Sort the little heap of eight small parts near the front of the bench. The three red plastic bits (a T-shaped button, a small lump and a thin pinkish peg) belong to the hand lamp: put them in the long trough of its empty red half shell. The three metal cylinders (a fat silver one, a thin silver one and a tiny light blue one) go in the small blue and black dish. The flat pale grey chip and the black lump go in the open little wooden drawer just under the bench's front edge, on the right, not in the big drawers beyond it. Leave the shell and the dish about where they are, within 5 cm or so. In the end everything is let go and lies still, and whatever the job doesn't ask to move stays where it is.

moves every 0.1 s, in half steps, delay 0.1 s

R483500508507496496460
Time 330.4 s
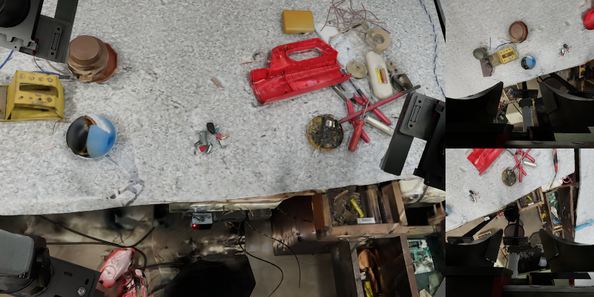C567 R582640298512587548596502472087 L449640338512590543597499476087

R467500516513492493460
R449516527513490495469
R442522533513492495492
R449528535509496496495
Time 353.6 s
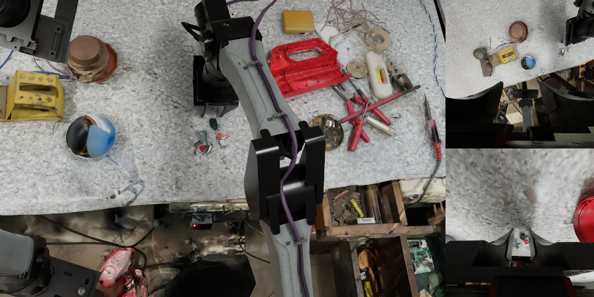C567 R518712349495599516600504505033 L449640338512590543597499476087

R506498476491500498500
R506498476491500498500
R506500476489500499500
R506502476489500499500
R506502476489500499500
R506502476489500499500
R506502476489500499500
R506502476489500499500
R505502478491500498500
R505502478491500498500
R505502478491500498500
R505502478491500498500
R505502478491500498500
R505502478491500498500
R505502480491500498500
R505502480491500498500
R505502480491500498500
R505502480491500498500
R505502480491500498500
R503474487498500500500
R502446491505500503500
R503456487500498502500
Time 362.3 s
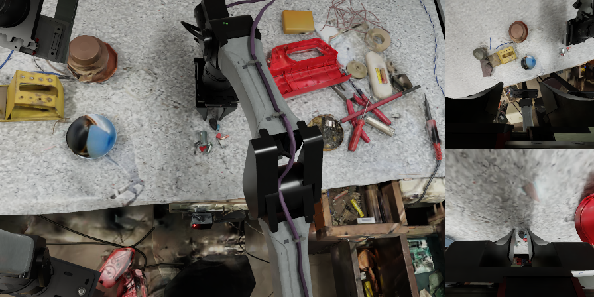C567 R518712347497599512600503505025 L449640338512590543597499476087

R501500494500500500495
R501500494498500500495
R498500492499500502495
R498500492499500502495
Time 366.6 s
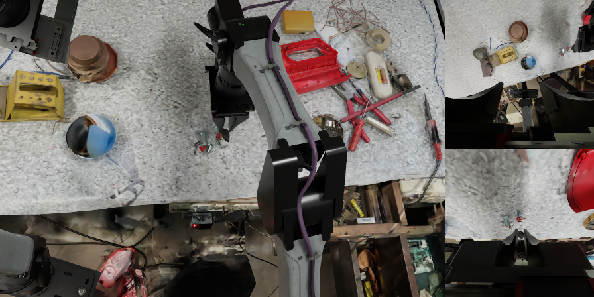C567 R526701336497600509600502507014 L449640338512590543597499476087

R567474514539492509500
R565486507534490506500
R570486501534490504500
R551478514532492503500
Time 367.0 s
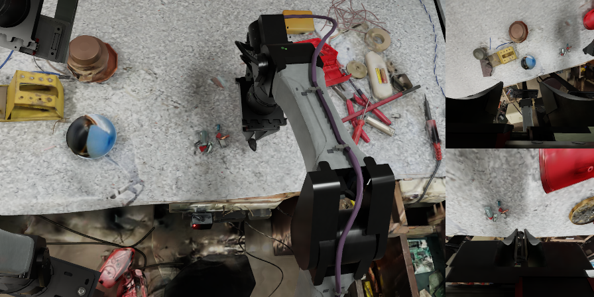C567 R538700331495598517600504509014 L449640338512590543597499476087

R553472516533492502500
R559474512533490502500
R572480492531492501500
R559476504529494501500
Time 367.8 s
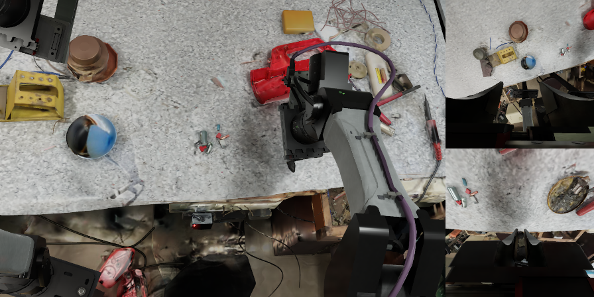C567 R556700322492596528599504513014 L449640338512590543597499476087

R561478504528490497500
R562480501530490497500
R574482490530490497500
R562478499528492495500
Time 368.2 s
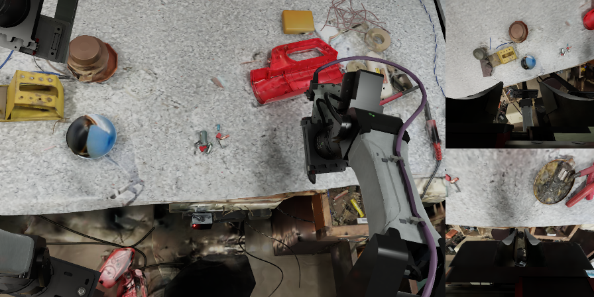C567 R566700316492594532599504514014 L449640338512590543597499476087

R562478501528490495500
R565482498528488495500
R577488485528488495500
R565484494525490494500
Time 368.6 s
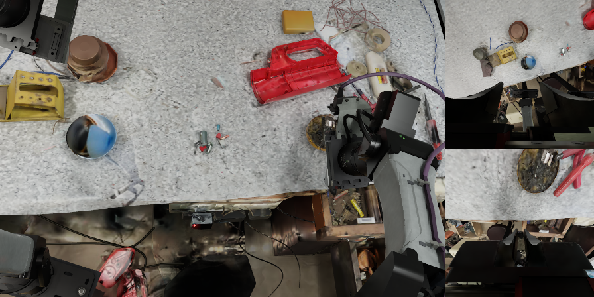C567 R576700311491593536599504515014 L449640338512590543597499476087

R552502504525488492500
R549522506525486492500
R555542497525488494500
R554530503523492494500
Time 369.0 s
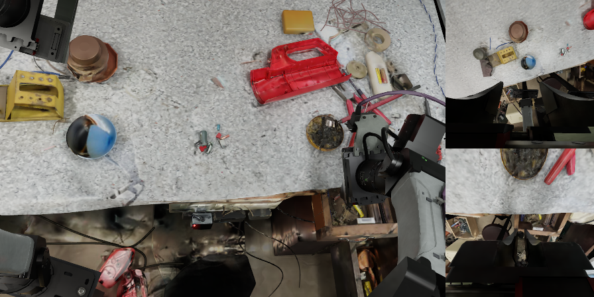C567 R583704306490591539598504517014 L449640338512590543597499476087

R542540519523492492500
R526556529519490493500
R518576522516492496500
R519568520514494497500
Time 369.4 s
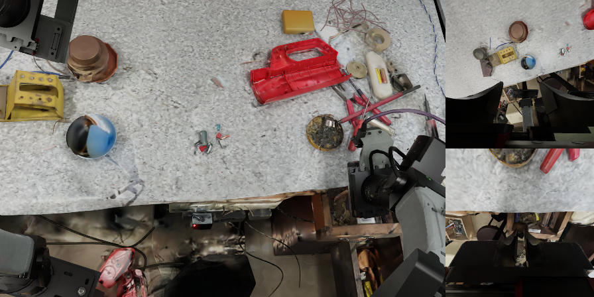C567 R587712304488590542598504520014 L449640338512590543597499476087

R523552525517496494500
R524538531519496493500
R520534530517498494500
R518528524515498494500
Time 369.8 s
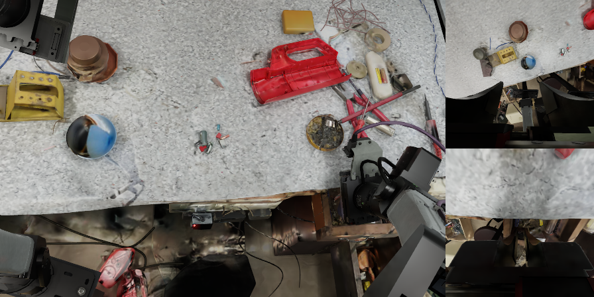C567 R588721304487590542598504521014 L449640338512590543597499476087

R516522523515498494500
R515518521515498494500
R515520519513500495500
R513518518511500495500
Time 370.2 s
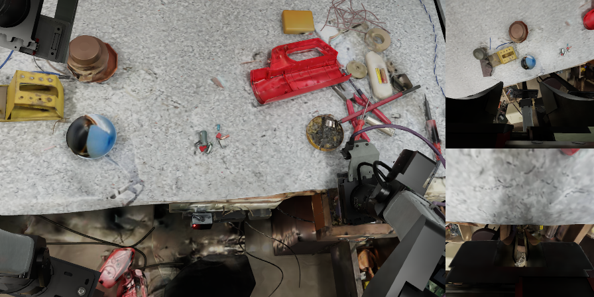C567 R588725304488589543598503521014 L449640338512590543597499476087

R507514513507500496500
R502510510505502497500
R502508508
R504506507503502497514
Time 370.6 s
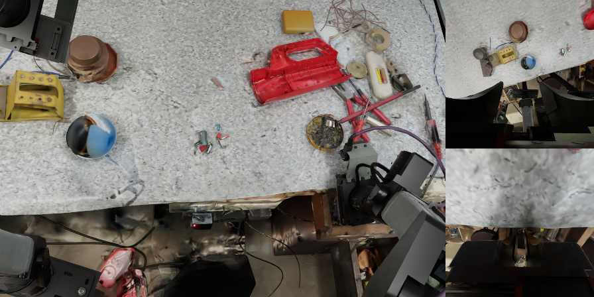C567 R588727304488589543598503521014 L449640338512590543597499476087

R506506509505504497514
R507504511505504497509
R507504511505502497500
R507504511505502497500
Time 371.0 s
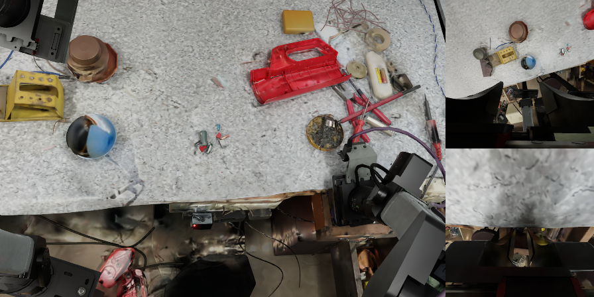C567 R588727304487590543598504521027 L449640338512590543597499476087

R509504510505502497500
R509504510505502497500
R507504511505502497500
R507504511505502497500
R507504511505502497500
R507504511505502497500
R509504510505502497500
R506504509505502497500
R506502507
R503502505
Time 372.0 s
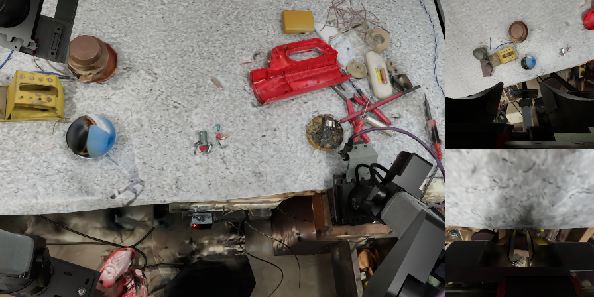C567 R588727305488589544598503520027 L449640338512590543597499476087

R503502503
R503502503
R503502503
R503502503
R503502503
R503502503
R503502503
R503502503
R503502503
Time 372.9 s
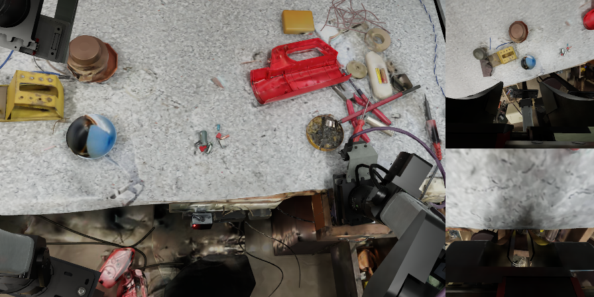C567 R588727305488589544598503520027 L449640338512590543597499476087

hold
hold
hold
hold
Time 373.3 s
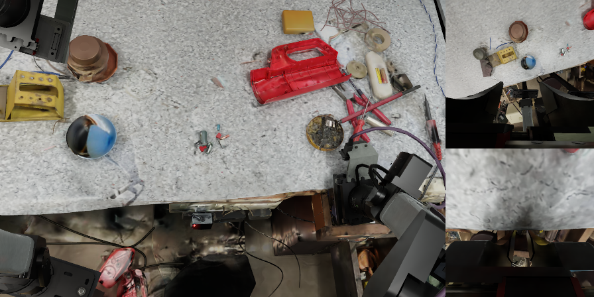C567 R589727306489589545598502520027 L449640338512590543597499476087

hold
R503472503501500498500 L512508505498494500460
R506442509505500497500 L523518511496490501460
R509418512507500494500 L531524515496486499460
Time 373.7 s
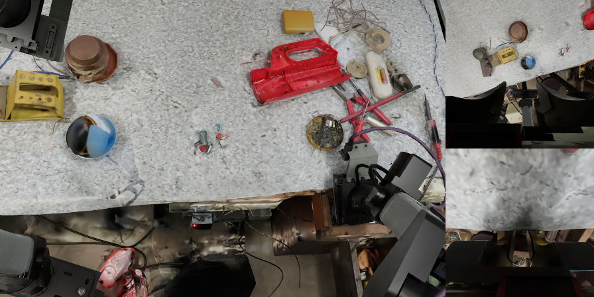C567 R589727306489589545598502520027 L450640338512590542597499476060

R509392512507500494500 L544542518492486500483
R509382510505500497500 L554556520490484500489
R500386500 L564564519490484500500
R493392487496502501513 L566564519492484500500
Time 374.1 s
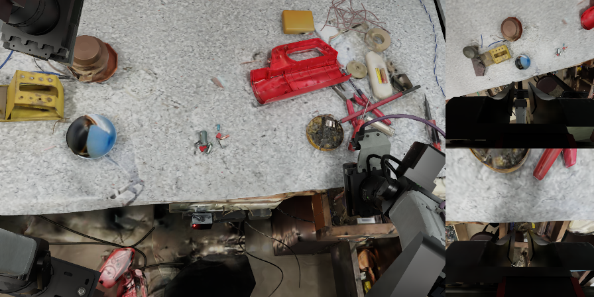C567 R591715309492587549598498520027 L458646337511592537598497478031

R489394480494504499513 L565562521494482501500
R488392478493508498508 L565562521494482501500
R489416482495506497500 L546546520496484501500
R487420482493506498500 L546546520496484501500
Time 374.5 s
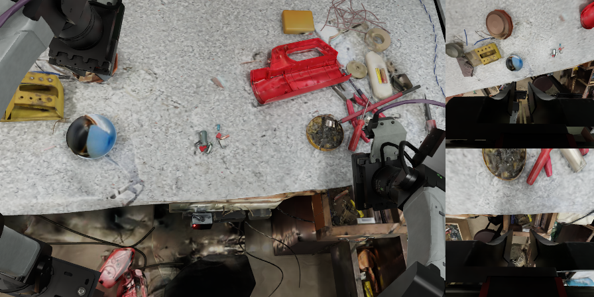C567 R591701308494587549598497518039 L469655337510594532598496482031

R489422480493508498500 L550550519494484501500
R490412484495508497500 L565562515492484502500
R492422485499506496500 L548554513492486502500
R492426485499506496500 L548554511492486502500
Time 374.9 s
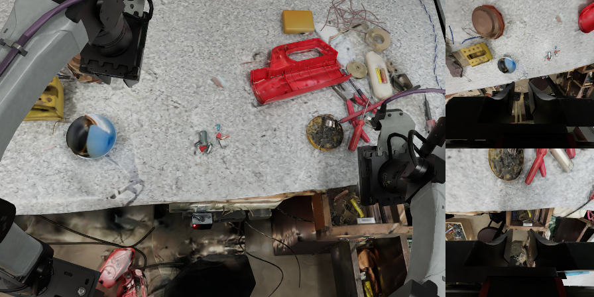C567 R590693307496588547599497515039 L478662338509596528599495486031

R491430482497508495500 L550552512494486501500
R492424483497508495500 L564562511492486502500
R493432487499506494500 L549554508493488504500
R494434485499508494500 L550550510492488502500
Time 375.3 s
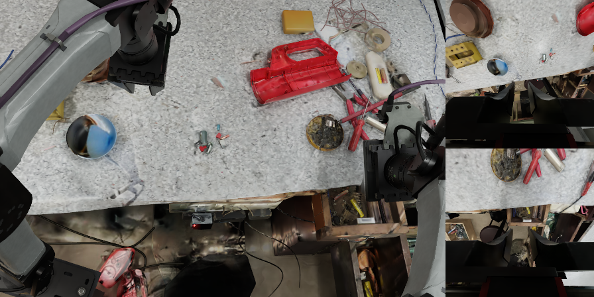C567 R590687307499589545599496511039 L486669338508597524599494490031

R492438483499508494500 L557546513494488499500
R492432483499508494500 L574550515493488498500
R492440485501506494500 L562536516497490497500
R494440485501508494500 L562534516497488497500
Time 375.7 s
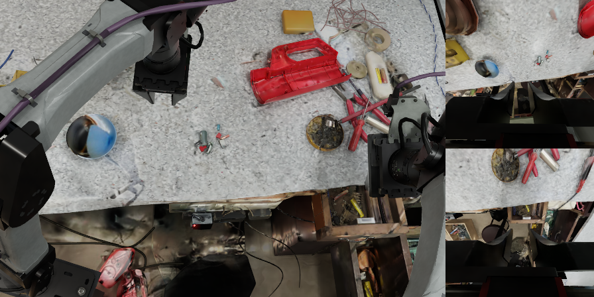C567 R590682307501590544600495508039 L495677338506598518600495494031

R494444483499508494500 L563536513497488495500
R494442485498510492500 L577548512493488496500
R495448487501506494500 L562544507493492498500
R497458486497508495500 L559548506491490498500
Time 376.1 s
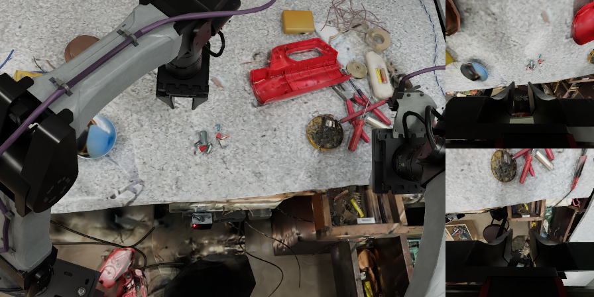C567 R590677306504590543600493505039 L503683339506599516600494498031

R497462486495508495500 L557552506491490496500
R497462488494508493500 L565558507491488496500
R498468490492510494500 L553568497485490498500
R499474488490510494500 L537564493485490498500
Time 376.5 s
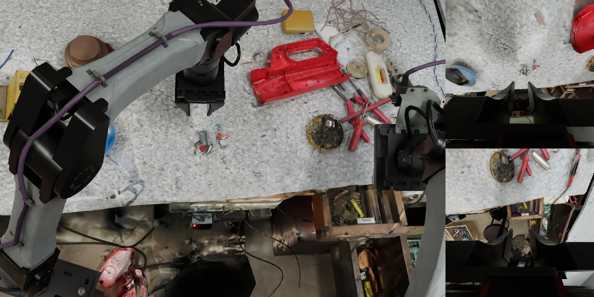C567 R590674306508591541600491501039 L510692340504599512600495502031

R499478488491510496500 L525552492485490498500
R499480488491508496500 L519540493487492499500
R499476488493508496500 L512540491490494500500
R499474488495508495500 L506540490490494500500
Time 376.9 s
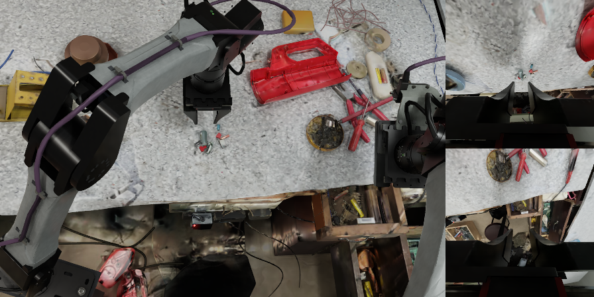C567 R590673306511592538599489498039 L513698339504600507600495506031

R499474488495506495500 L503536489492496500500
R499476488495506495500 L499538486492498502500
R500476490495506495500 L496536484490498502500
R500484492497504497500 L499530486492500502500
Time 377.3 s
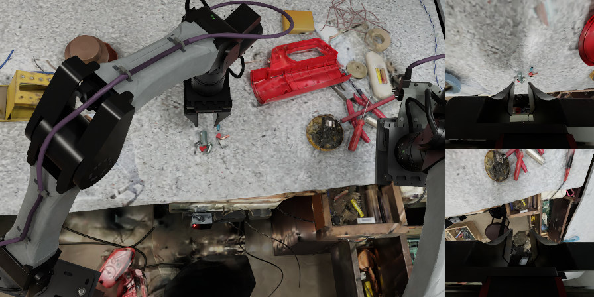C567 R590672306513592537599488495039 L514701339505600507600495507031

R501492496 L499524486492502502500
R501496496 L497522486493504504500
R501496496 L497520486493504504500
R501494496 L497520486493502504500
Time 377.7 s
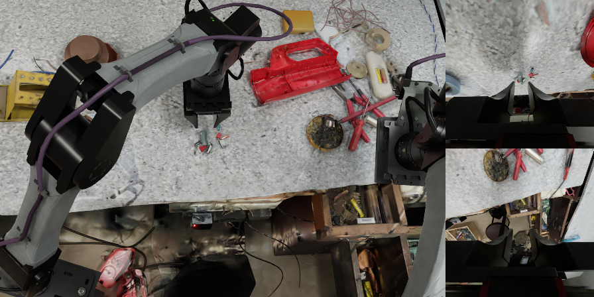C567 R590672306514592536599488494039 L514702339505600507600495507031

R501494496 L497520486493502504500
R501494496 L497520486493502504500
R501492496 L497520486493502504500
R501492496 L497520486493502504500
R501492496 L497520486493502504500
R501492496 L497516488493502504500
R501492496 L500508492
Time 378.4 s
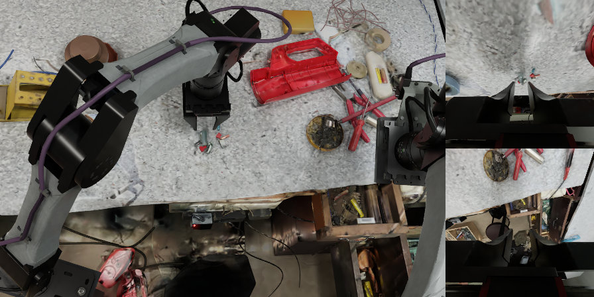C567 R590672306514592536599488494039 L513704338504600505600496507031

R499492496 L501502496
R499494496 L501496498
R499494496 L502496500
R499494496 L502496500
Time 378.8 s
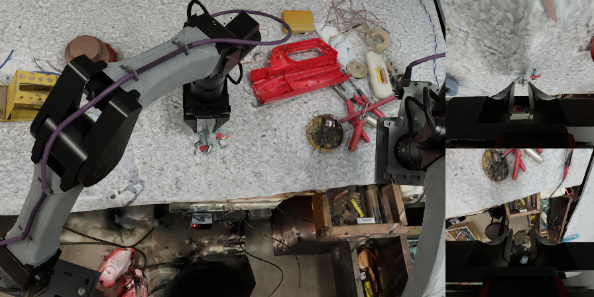C567 R590672306515592536599487494039 L513705338503600503600497506031

R499494496 L502496500
R499494496 L502496500
R499494496 L502496500
R499494496 L502496500
R499494496 L502496500
R500494498 L502496500
R500494500 L502508501496502501500
R500494500 L503520503495502503500
R500494500 L502528501493502506500
R500494500 L498526499493500506500
